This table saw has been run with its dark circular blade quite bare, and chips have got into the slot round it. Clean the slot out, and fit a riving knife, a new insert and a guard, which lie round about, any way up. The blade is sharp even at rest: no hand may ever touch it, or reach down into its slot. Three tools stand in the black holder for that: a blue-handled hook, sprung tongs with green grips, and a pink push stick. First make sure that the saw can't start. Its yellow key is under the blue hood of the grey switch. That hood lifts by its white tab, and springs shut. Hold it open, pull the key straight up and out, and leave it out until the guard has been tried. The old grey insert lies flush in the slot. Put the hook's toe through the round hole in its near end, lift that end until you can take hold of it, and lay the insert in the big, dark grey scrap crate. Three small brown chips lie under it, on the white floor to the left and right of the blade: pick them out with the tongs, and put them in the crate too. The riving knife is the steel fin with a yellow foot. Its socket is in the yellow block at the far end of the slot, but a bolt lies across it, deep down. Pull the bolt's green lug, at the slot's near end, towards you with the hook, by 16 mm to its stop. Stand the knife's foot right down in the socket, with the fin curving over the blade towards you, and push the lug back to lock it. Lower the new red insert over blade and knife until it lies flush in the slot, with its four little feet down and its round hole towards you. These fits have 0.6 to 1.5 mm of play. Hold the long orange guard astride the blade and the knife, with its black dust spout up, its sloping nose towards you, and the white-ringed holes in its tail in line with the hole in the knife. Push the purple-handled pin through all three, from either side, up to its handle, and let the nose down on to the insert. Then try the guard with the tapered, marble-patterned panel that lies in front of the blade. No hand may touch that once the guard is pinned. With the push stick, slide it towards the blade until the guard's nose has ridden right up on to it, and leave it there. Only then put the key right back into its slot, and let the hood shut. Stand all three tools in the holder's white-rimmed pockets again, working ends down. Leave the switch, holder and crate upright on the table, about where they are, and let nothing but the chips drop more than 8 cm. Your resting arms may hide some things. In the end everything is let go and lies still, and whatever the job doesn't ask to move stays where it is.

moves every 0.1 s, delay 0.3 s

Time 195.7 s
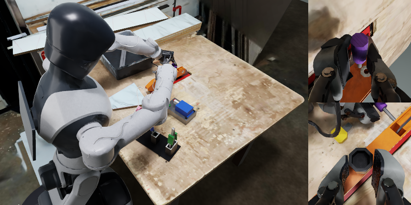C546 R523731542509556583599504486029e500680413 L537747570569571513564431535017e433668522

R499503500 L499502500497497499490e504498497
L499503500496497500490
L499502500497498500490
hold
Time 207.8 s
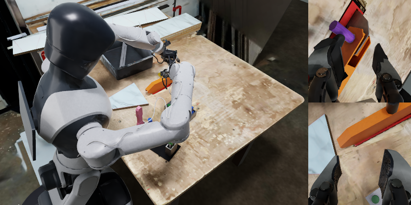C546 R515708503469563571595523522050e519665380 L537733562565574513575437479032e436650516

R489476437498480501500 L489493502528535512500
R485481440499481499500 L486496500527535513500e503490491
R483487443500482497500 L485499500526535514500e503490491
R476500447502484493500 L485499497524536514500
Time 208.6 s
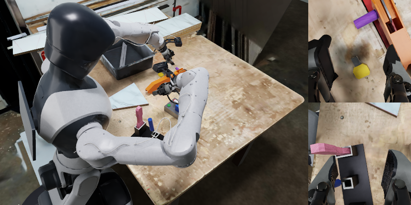C546 R500696453439569539569522569058e520660352 L528729562552584516508514401060e443642505

R478514477504494493500 L481504498520538514500e501492491
R486509485503496496500 L480506498519538514500e498492496
R491506490502498497500 L483505496517540513500
R495502495 L482507495517540514500
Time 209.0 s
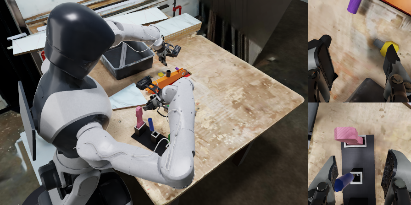C546 R490704439446575538562505578058e517665337 L522730562544588518450541423060e446640497

R497499498e500509499 L482508497517540514500
R499499500e501509500 L482511496516540514500
R498499501 L482512497516539514500
L483517497515538514500e502501496
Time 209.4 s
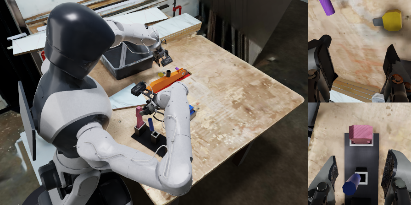C546 R487707436449577538560501580058e516667333 L515732561537591518411541479060e447638494

L485518497513537513500e501502500
L490518496509532509500
L491517498509527508500
L491514499507521507500
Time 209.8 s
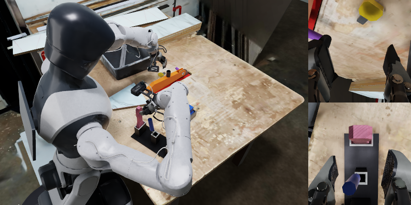C546 R486707436448577538560501580058e516669333 L510737559530593520412520543060e449639490

L493511499505517506500
L495507500504511504500e499500504
L496506500503506503500e497497505
Re500506500 L499502499
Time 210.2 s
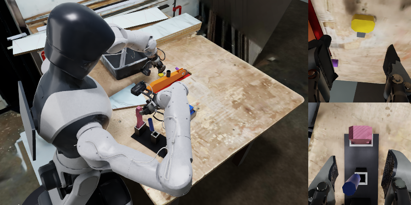C546 R486706436448577538560501580058e516669333 L507743558528594519434505575060e451642489

Re500506500
hold
hold
hold
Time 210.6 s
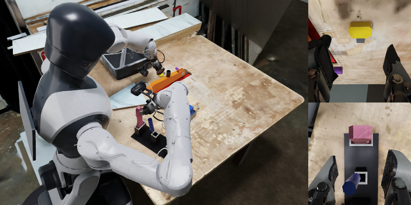C546 R486706436448577538560501580058e516669333 L506745558526594520440500580060e451642490

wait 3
R494509504 L503511502
R489516508 L505519504
R488515507 L504520502
R490512506 L504515502
R493511505 L505512502
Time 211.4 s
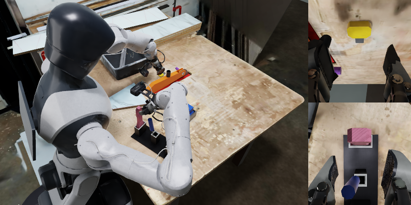C546 R485708437449577538560500580058e517671334 L507747559526594520440499580060e451643490

R493510504 L504511502e498508510
R495507503 L503508501e498505509
R496506502 L504506500
R497505502 L503506501
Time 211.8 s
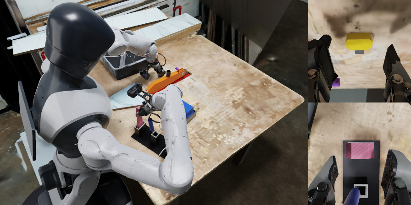C546 R482713440448577538560500580058e518673336 L508753560526594520440499580060e452648493

R497505502 L502506501
R497505502 L502506501
R497505502 L502506501
R497505502e501508503 L502506501
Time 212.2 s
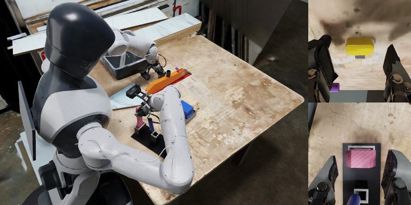C546 R480715440448577538560501580058e518674337 L509755560526594520440500580060e451650495

R498503502500500500460e500507502 L501504500499500500460
R499501501500500500460 L501501499499500500460
R501501500500500500460 L501500499500500500460
R501501500500500500467 L501500499500500500465
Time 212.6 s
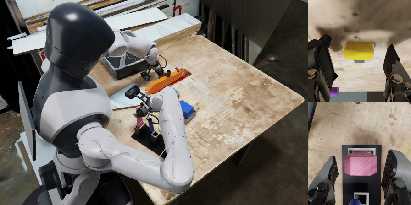C546 R479717441448577538560501580051e518676338 L510757561526594520440500580054e451652496

R501501500500500500467 L501501499500500500465
R501501500500500500467 L501501499500500500465
hold
hold
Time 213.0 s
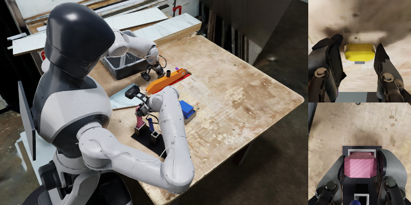C546 R478717441448576538560501580034e518677339 L510757561526595520440500580036e451652496

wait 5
L500494500
L500488500
L500475500499499499490
L500466500498498499490
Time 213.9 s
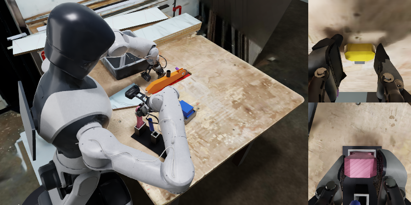C546 R478717441448576538560501580034e518677339 L510757561526595520440500580036e451652496

R501494500 L499467496491493499490
R501488500 L497472491484488500490
R500473501 L497478490481484500490
R500461501 L499481489479483499490
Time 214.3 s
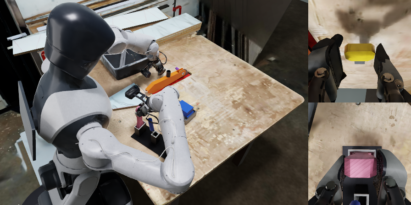C546 R479717441448576538560501580034e518676339 L509748559525595516438503578036e450647496

R501458502 L498484488478483499490
R501461502 L496486489478483499490
R498473505 L496487488478483499490
R495483507501501501490 L496487488478483499490
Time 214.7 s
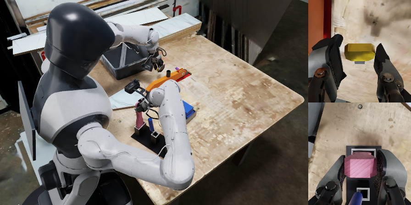C546 R479707441447576537560502580034e519672340 L507741554523597493421522558036e445645503

R485494515499502505490 L496487487478483499490
R477500523499503507490 L496487488478483500490
R466507533498504509490 L496486488478483500490
R459510540496505510490 L496486488478483500490e480500519
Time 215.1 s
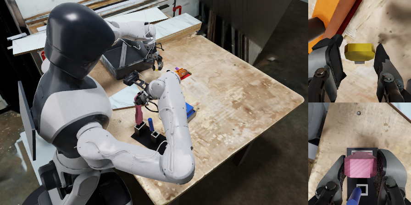C546 R477698443447576538561503579034e519667343 L505736547528591468411537525036e439647511

R453511542494505507490 L494487487478483500490e477498519
R450512543492506503490 L496485486477482499490
R448511542493505501490 L496484486477482499490
R448511541494505499490 L495485487477483500490
